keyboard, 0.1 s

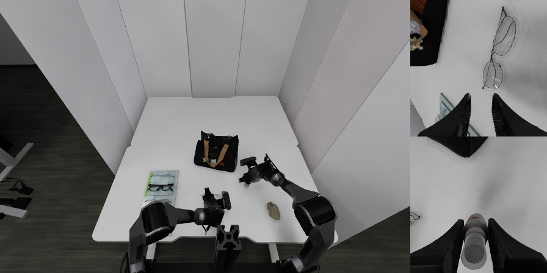R 210 858 505, -11 93 34, 95 0 30, 28. L -2 888 412, -13 73 67, 18 68 -71, 24. Camera 973, -1 72 69, 100 2 0

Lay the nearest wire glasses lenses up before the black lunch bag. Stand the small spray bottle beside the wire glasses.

R> a10 f1 s1 q1 x5 L> a3 r1 s4 k1 l1
